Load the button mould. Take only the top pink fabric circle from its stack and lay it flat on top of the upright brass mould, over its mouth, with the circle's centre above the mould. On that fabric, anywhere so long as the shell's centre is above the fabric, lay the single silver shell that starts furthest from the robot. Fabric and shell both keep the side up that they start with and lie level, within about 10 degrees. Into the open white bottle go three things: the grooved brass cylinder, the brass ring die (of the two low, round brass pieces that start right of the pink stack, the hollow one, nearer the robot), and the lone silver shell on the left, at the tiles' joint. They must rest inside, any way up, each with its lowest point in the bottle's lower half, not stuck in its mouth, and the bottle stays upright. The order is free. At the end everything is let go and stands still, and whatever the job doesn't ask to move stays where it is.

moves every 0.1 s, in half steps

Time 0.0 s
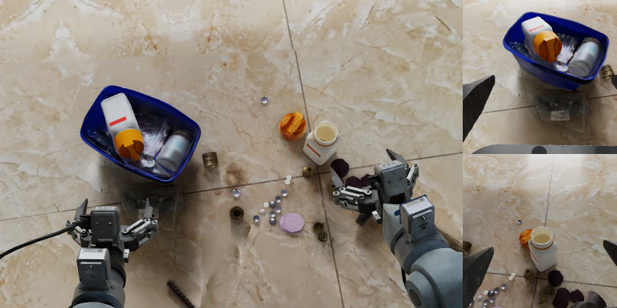C573 R553803344474556579595501531102e614749205 L451808329500559581600499501102e445751178

R481512505498494498460
R460522510497486495460
R430534517492470488460
R414538520489458482470
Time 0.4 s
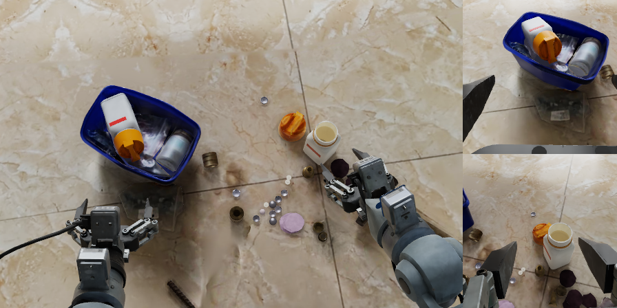C573 R545808345468560573591499541062e615751211 L451808329500559581600499501102e445751178

R406536529489452480482e537510642
R404538529489450482491e529504655
R406540529489450480500
R408542529489452480500
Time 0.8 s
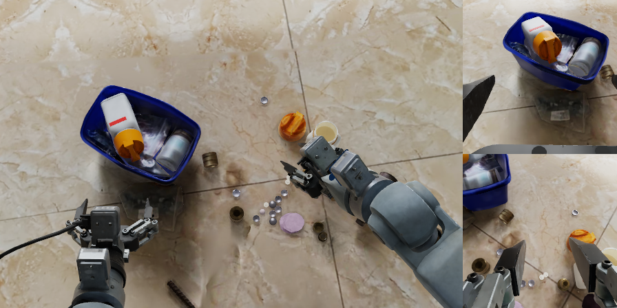C573 R523817349453572550567492574044e619752244 L451808329500559581600499501102e445751178

R408544529489452480500
R412548530489450480500e462476666
R414552528487450480500e444468663
R421558533489452478500
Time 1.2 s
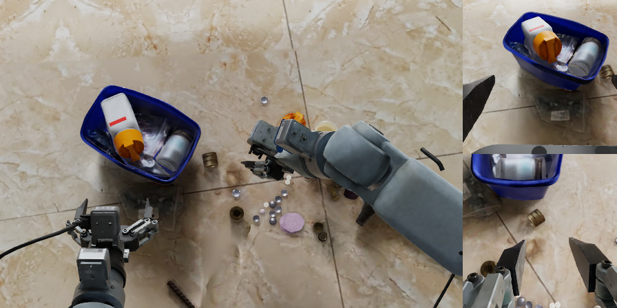C573 R505827353449582525535493593044e609749274 L451808329500559581600499501102e445751178

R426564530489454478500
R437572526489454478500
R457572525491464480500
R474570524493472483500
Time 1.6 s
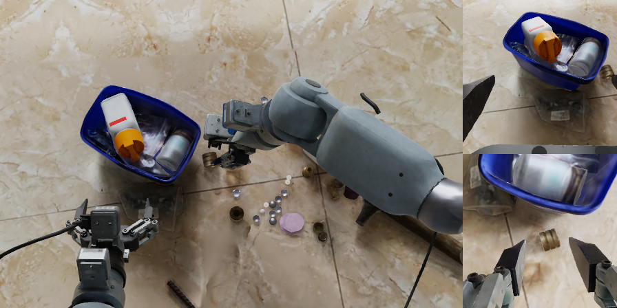C573 R491840356455589504505498600044e589743295 L451808329500559581600499501102e445751178

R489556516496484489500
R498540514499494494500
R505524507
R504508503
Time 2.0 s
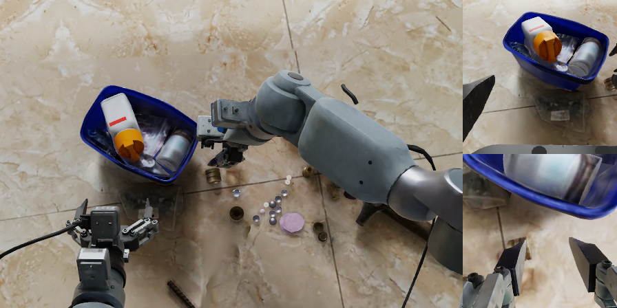C573 R489846358458591501499499600044e579741299 L451808329500559581600499501102e445751178

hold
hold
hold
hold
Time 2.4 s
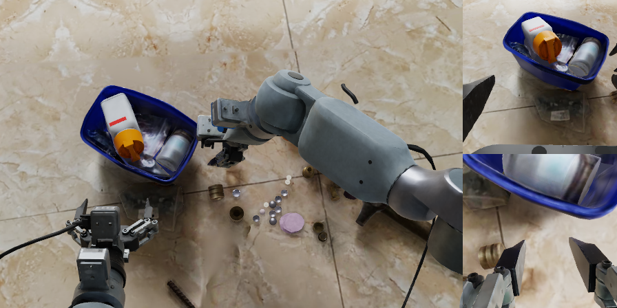C573 R489846358458591501499499600044e579741299 L451808329500559581600499501102e445751178

hold
R504492476500494500500
R508482451500486500500
R510488427500480502500
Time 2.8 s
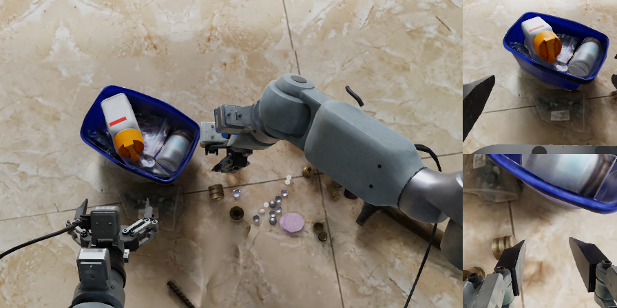C573 R492844353458591498493499600044e584741298 L451808329500559581600499501102e445751178

R508496414500476502500
R506510430498482502500
R500516453498488502500
R500512478
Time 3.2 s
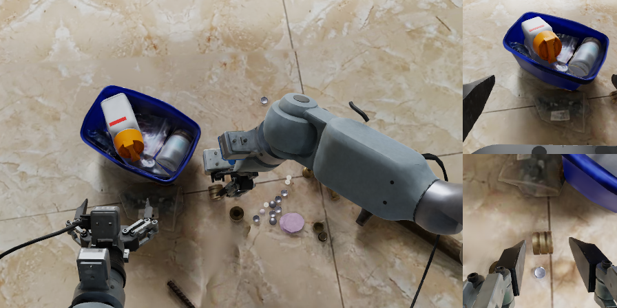C573 R493846342458590493483499598044e589742296 L451808329500559581600499501102e445751178

R502506490
hold
hold
R498516498
R496532497
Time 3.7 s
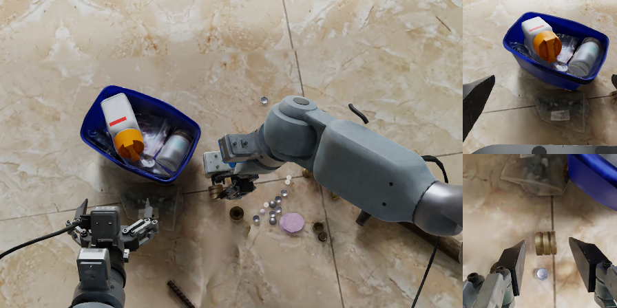C573 R492848341458590493482499598044e589743295 L451808329500559581600499501102e445751178

R499538496
R503534496
R502524500
R502518500
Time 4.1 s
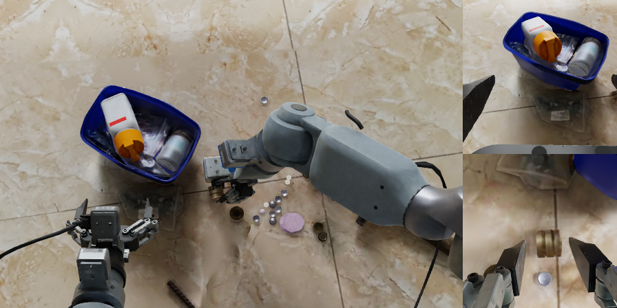C573 R492853341458590493482499598044e586744294 L451808329500559581600499501102e445751178

R500510500500502498469
R500506500500502498469
R498502500500500500478
R498500500500500500489
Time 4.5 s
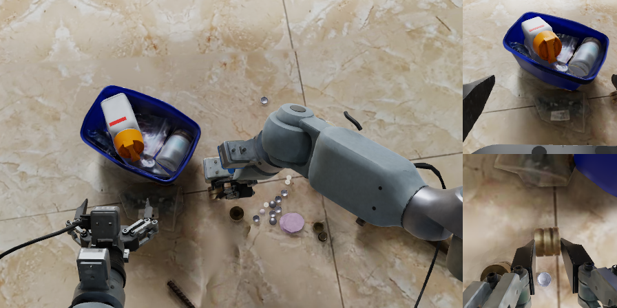C573 R493854341458591493482499598025e585744294 L451808329500559581600499501102e445751178

R498500500500500500488
R498500500500500500488
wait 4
R504476503
R510454504500504500490
R535424520502522500490
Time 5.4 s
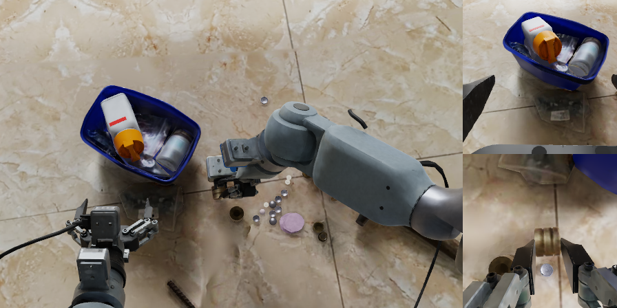C573 R496849341460591495487500599025e591743294 L451808329500559581600499501102e445751178

R555406534502540500490
R576406541500548502490
R581408540500548502490
R594416546502550500490
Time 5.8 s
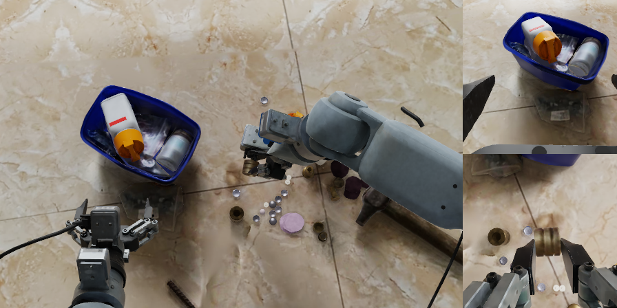C573 R511833349459591507522502598025e610736291 L451808329500559581600499501102e445751178

R605422550503546494490
R623430551501552492490e586340553
R648436559500558490490e582366520
R629454552501548492490e563414496
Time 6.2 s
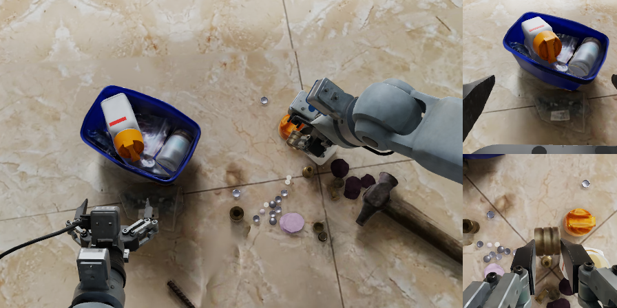C573 R533821359468593520555500584025e625712299 L451808329500559581600499501101e445751178

R590470541503532496490
R549492520500518500490
R534504518500508500490
R513506508e501480508
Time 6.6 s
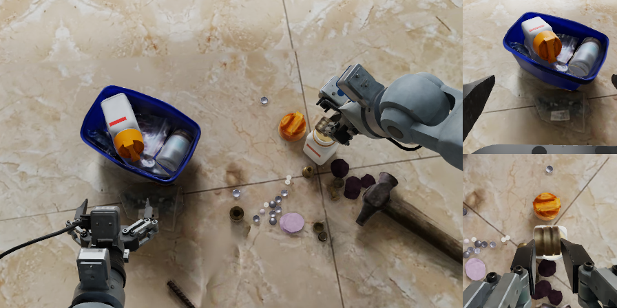C573 R544820363471593524564500577025e630708297 L451808329500559581600499501101e445751178

R507500505e500480510
R503496507
R499494506
R497496504
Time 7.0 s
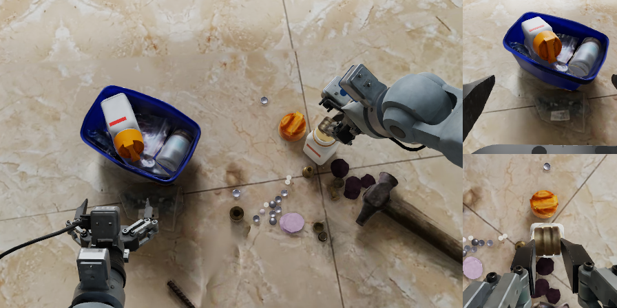C573 R545821364472593524564500577025e629706298 L451808329500559581600499501101e445751178

R497496504
R498496502
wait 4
R502520500
R506542501
R509558495
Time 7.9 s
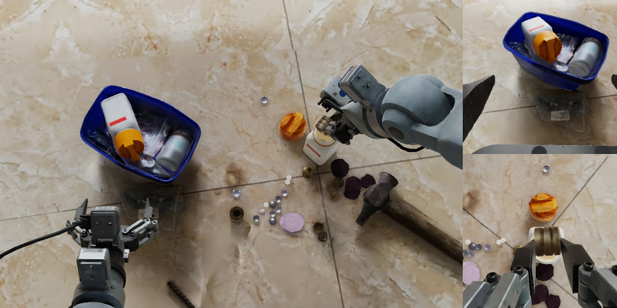C573 R544824364471592525564500577025e628707299 L451808329500559581600499501101e445751178

R509558493e479504517
R505544497e481494519
R508532499
R506518503
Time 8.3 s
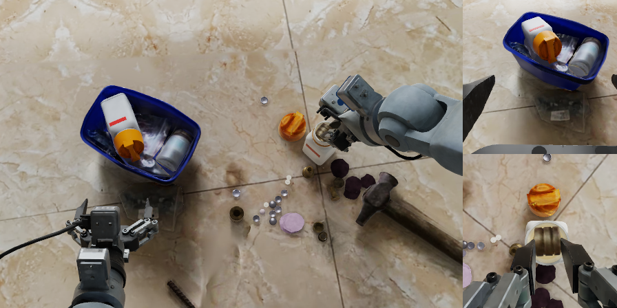C573 R544832364471593524564500577025e625708301 L451808329500559581600499501101e445751178

R504510499
R503506496500500500518
R503504496500500500518
R505506497500500500515
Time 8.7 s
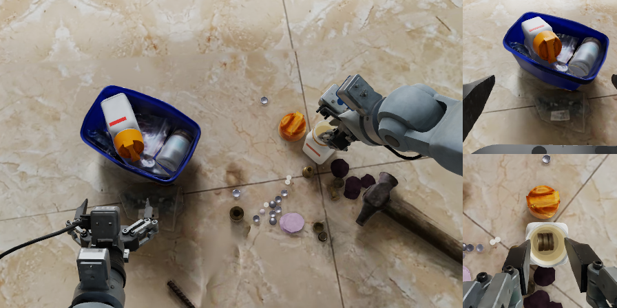C573 R544832365471592525564500577035e625708301 L451808329500559581600499501101e445751178

R505508495498500500507
R505508495498500500507
R505506495498500498506
R505506495500500498506
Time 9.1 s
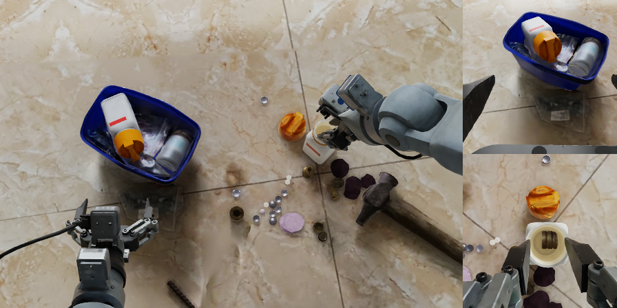C573 R544832365470592525564500577035e625708301 L451808329500559581600499501101e445751178

R505506495500500498506
R505506493498500500506
R505506495498500500506
R505506495498500500506
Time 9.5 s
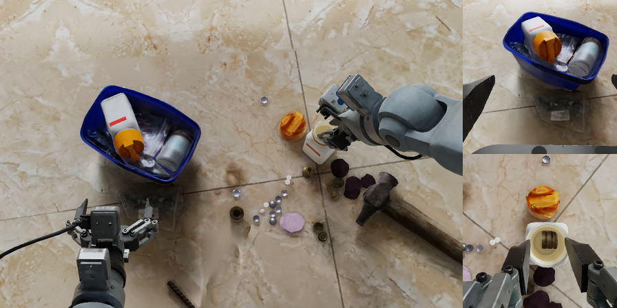C573 R544832365470592525564500577035e625708301 L451808329500559581600499501101e445751178

R505506495498500498506
R505506495498500498506
R505506495500500498506
R505506495500500500506
R505506495498500500506
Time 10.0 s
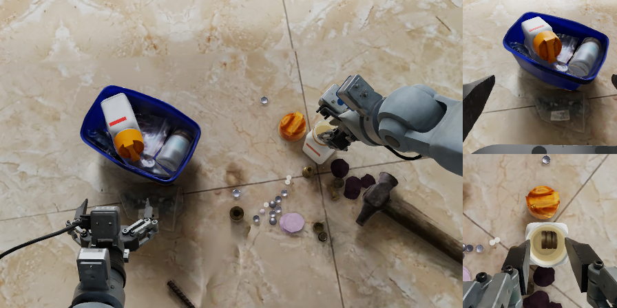C573 R544832365470592525564500577035e625708301 L451808329500559581600499501101e445751178

R505506495498500500506
R505506495498500498506
R505506495498500498506
R505506495498500498496
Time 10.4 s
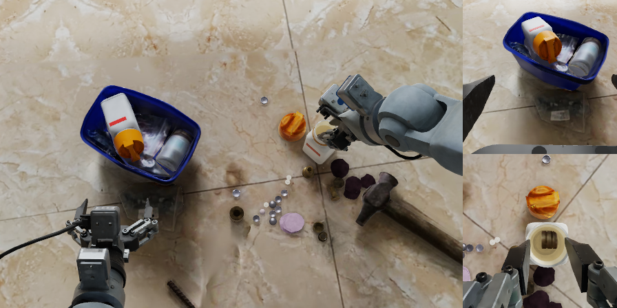C573 R544832365470592525564500577035e625708301 L451808329500559581600499501101e445751178

R505506495
R503484494
R501462496e511464506
R488452498502502502500e509458510
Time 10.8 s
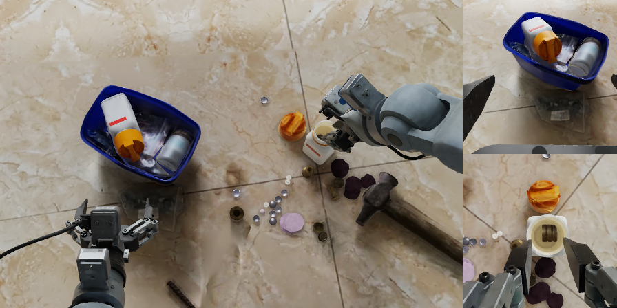C573 R545828363472593524565500576032e626706302 L451808329500559581600499501101e445751178

R480456499
R451476478500516500500
R427488465498532500500
R390514445497538504500e444550521
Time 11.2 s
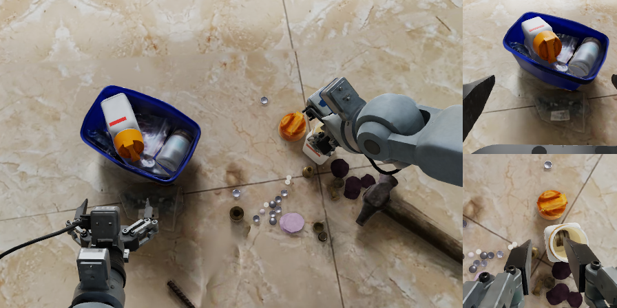C573 R536825359478593529577499563032e622708303 L451808329500559581600499501101e445751178

R386534442497546504500e423566524
R393556439496546499500
R398566442494548501500
R408572454496548501500
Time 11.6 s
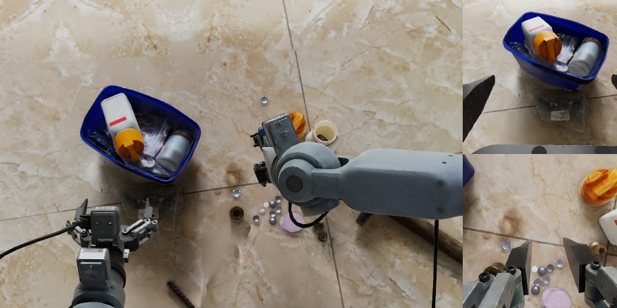C573 R515836348488594533594500533032e604724305 L451808329500559581600499501101e445751178

R419578460496548499500
R439574467496540499500e407584464
R455566478498534500500e423570461
R477550490498522500500
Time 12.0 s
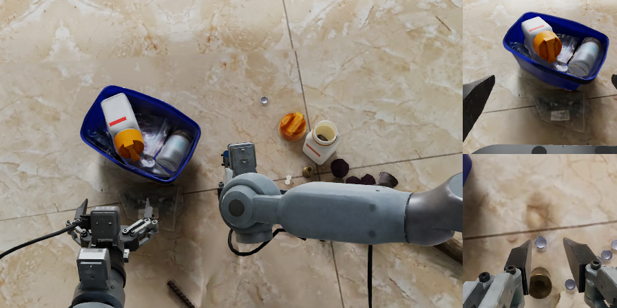C573 R503850342497595532600500508032e587738300 L451808329500559581600499501101e445751178

R485534495500508500500
R497514506
R497504504
hold
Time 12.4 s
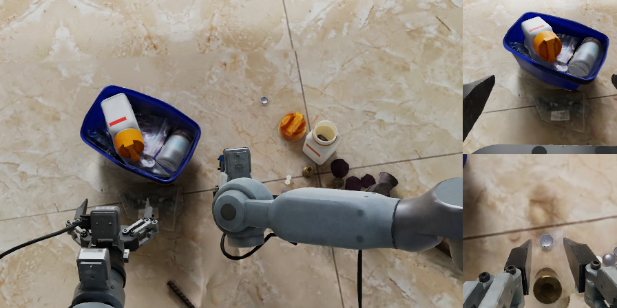C573 R502853342498595532600500506032e583741299 L451808329500559581600499501101e445751178

R497498504
R498498502
R498498502
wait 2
R498516500
R500532500
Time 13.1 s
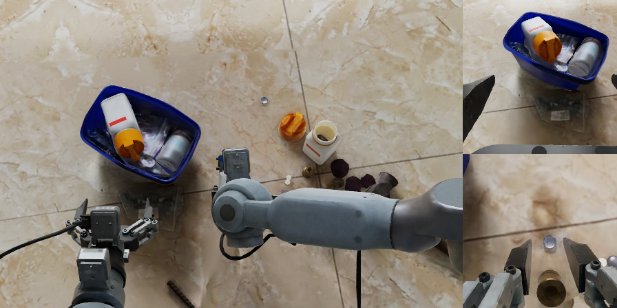C573 R501855342497594533600501506032e583741298 L451808329500559581600499501101e445751178

R506534499
R508526501
R504512503
R502506500
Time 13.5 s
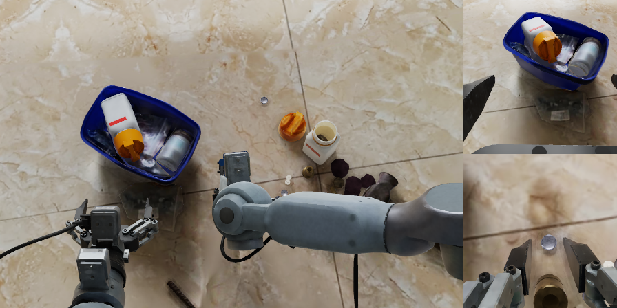C573 R502859342498594533600500506032e581742297 L451808329500559581600499501101e445751178

hold
hold
R502502500498500500477
R502502500498500500477
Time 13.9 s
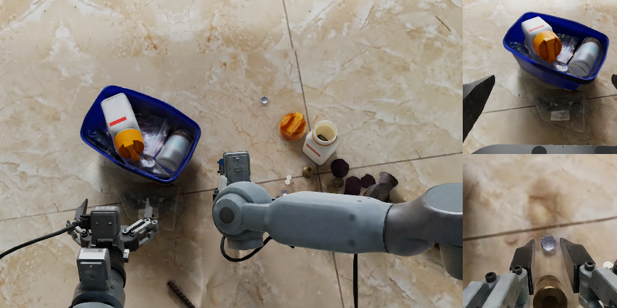C573 R502859342498594533600500506020e581743297 L451808329500559581600499501101e445751178

R502500500498500500484
hold
hold
hold
R502498500500502500505
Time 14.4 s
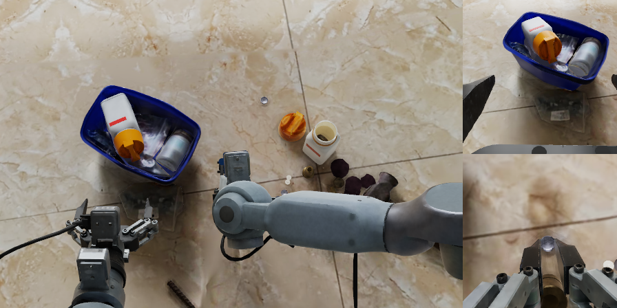C573 R502859342498595532600500506014e581742297 L451808329500559581600499501101e445751178

hold
hold
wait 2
R505484505
R513470508
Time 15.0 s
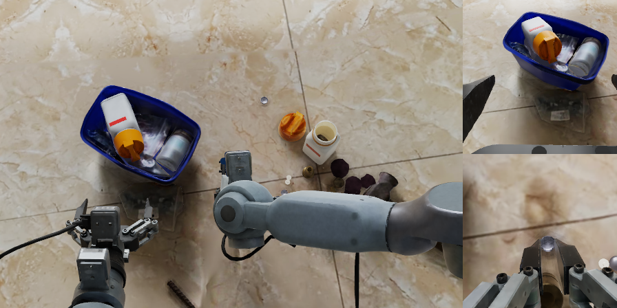C573 R503858342498595532600500505014e583741298 L451808329500559581600499501101e445751178

R538454525502494500500
R557446534504490501500
R574428545504490501500
R568410542504488501500e597454504
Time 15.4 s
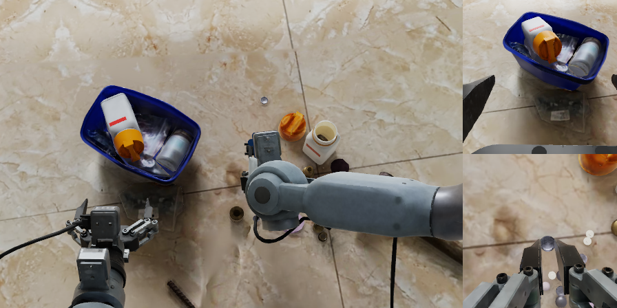C573 R516846349497594533599499511014e597734300 L451808329500559581600499501101e445751178

R568398544504488503500e596450498
R566398541504488503500
R571406546506488503500
R571416546506486503500
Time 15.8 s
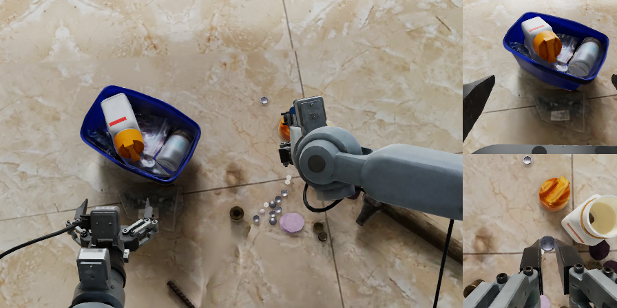C573 R532828357493594535598500520014e615723300 L451808329500559581600499501101e445751178

R574454543504488501500
R566484541504492501500
R548510526
R537518518
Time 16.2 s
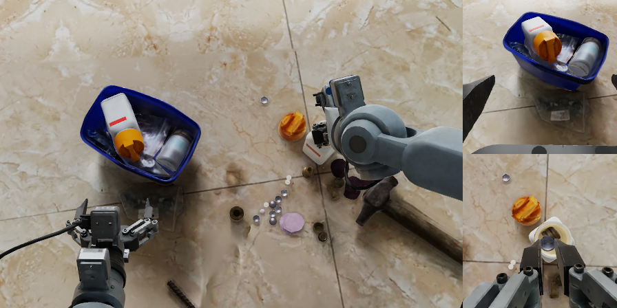C573 R543825364490593536597501524014e624717297 L451808329500559581600499501101e445751178

R515514507
R510508502
R504504499
R502504498
R502504498
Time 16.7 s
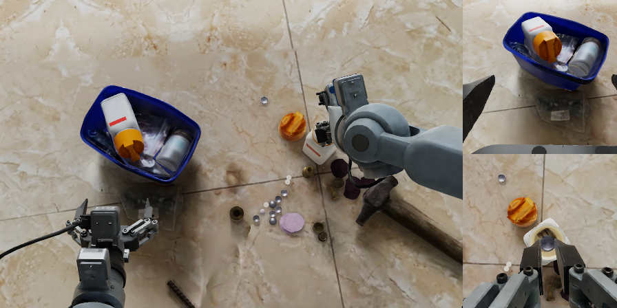C573 R544826365491593536597500524014e624717297 L451808329500559581600499501101e445751178

R502504498
hold
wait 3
R499514504
R497528508
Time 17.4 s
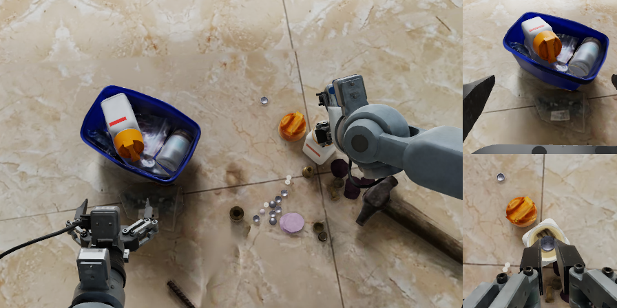C573 R544828365491593536597500525014e623717297 L451808329500559581600499501101e445751178

R499532506
R502528502
R502522502
R500518500
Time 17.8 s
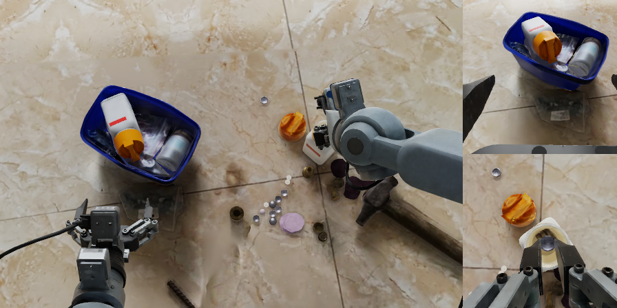C573 R544832365491593536597500525014e621719298 L451808329500559581600499501101e445751178

R500510502502500500514
R500504500502500500508
Re499492506
Re499492508
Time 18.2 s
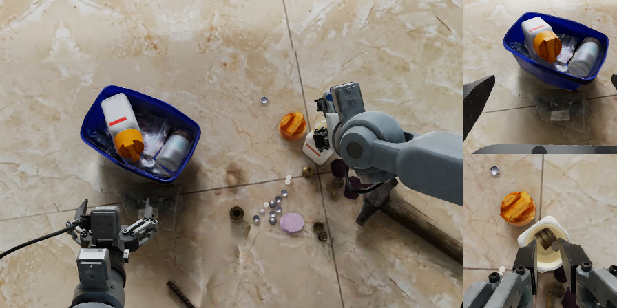C573 R545834365491593536597500525022e621719298 L451808329500559581600499501101e445751178

R497496504
R497496504
R498472502
R498450500
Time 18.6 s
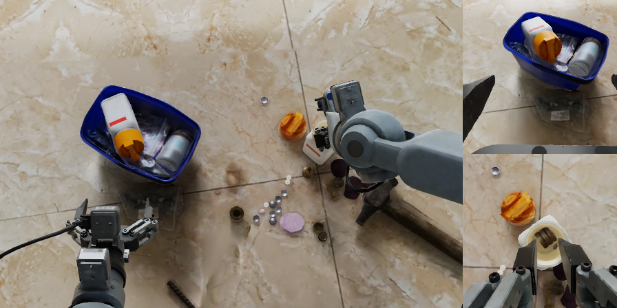C573 R545831365491593536597500525022e622718298 L451808329500559581600499501101e445751178

R496442497500500500511
R495450491500498500511
R492480450496494499508
R494506414492490499500
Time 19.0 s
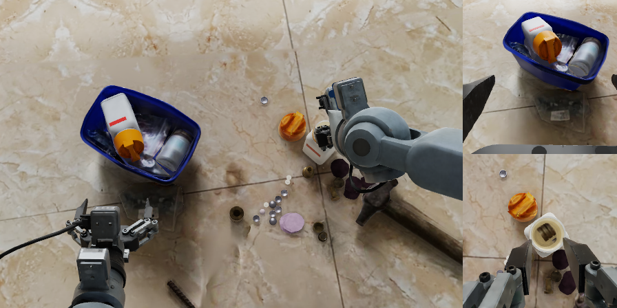C573 R544824360491593535596499527032e625715297 L451808329500559581600499501101e445751178

R491544383488488498500
R494564375488486496500
R494580377487486496500
R495586384487486496500
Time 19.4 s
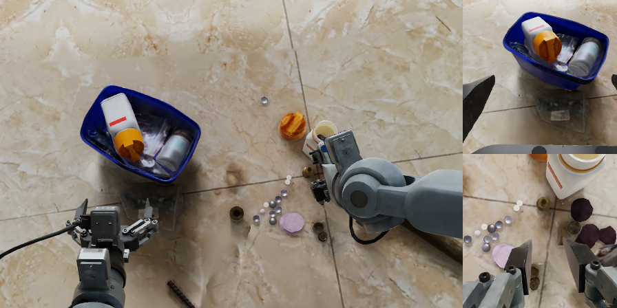C573 R543836337490596527593500536032e626719293 L451808329500559581600499501101e445751178

R495584408488488496500
R502578429490492496500
R505558460494496497500
R505544472
